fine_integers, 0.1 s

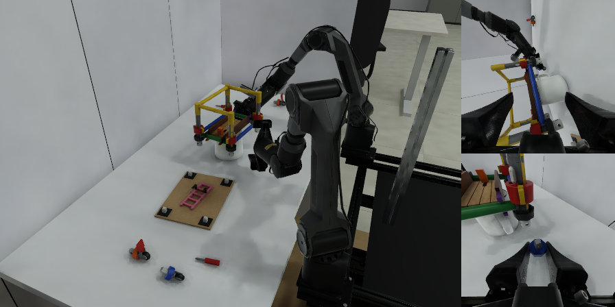R 419 -197 41, 45 76 -47, 87 -49 2, 28. L 273 -16 102, 66 -72 -22, -6 24 -97, 98. Camera -31 842 643, 34 -77 -55, -91 -41 0
41891,-19687,4140,-20067,-11865,-12273,2764,27307,-1628,10159,-6493,20082,-15348,9836

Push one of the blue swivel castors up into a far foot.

41561,-18469,3403,-19885,-11658,-12188,1670,27322,-1615,10158,-6490,20085,-15354,9980
